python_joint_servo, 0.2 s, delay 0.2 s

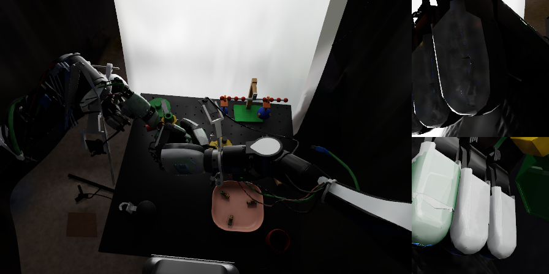R joints -18 -79 73 -85 40 -82, 486 82 175, 68 37 -63, 45 -89 -3, 36, tips 38 102 71, 40 42 76, 24 75 5, 40 72 -8, 55 71 -20. L joints -14 -67 72 -151 -82 151, 485 125 211, 12 -82 -55, 63 50 -60, 23, tips 19 -96 80, 18 -47 82, 14 -73 18, 31 -74 7, 48 -74 -3. Camera 138 -16 740, 51 3 -86, 7 -100 1
right.servo_j([-0.319, -1.380, 1.266, -1.488, 0.698, -1.434])
right.gripper.move(0.036)
right.move_thumb(0.038, 0.102, 0.071)
right.move_index(0.040, 0.042, 0.076)
right.move_middle(0.024, 0.075, 0.005)
right.move_ring(0.040, 0.072, -0.008)
right.move_little(0.055, 0.071, -0.020)
left.servo_j([-0.239, -1.172, 1.256, -2.627, -1.426, 2.642])
left.gripper.move(0.023)
left.move_thumb(0.019, -0.096, 0.080)
left.move_index(0.018, -0.047, 0.082)
left.move_middle(0.014, -0.073, 0.018)
left.move_ring(0.031, -0.074, 0.007)
left.move_little(0.048, -0.074, -0.003)

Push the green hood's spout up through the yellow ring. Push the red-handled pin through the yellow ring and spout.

right.servo_j([-0.328, -1.332, 1.211, -1.484, 0.697, -1.444])
right.gripper.move(0.042)
left.servo_j([-0.283, -1.170, 1.269, -2.619, -1.478, 2.670])
left.gripper.move(0.028)
left.move_thumb(0.019, -0.095, 0.080)
